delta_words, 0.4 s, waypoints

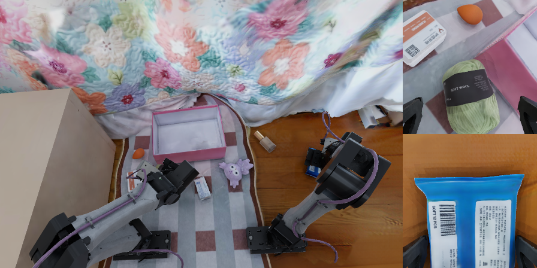R 464 883 375, 12 94 33, 94 0 -34, 80. L -165 772 283, -34 75 57, 53 -35 77, 90. Camera 890, -2 86 51, 100 2 0

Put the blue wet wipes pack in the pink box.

R left 5 up 14 away 1 tipaway 0 close 40 L right 0
